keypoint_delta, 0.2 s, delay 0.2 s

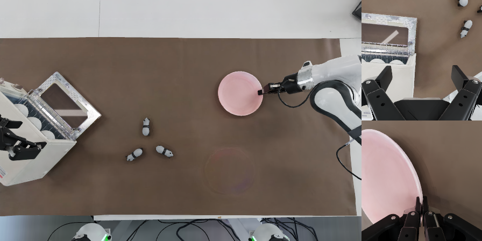R 355 850 217, -59 81 -5, 81 59 6, 5. L -404 534 18, 8 99 6, 78 -2 -62, 88. Camera 879, 0 99 11, 100 0 0

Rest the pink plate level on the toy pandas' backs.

R413437451505504499497497499 L500500500504500497497500503
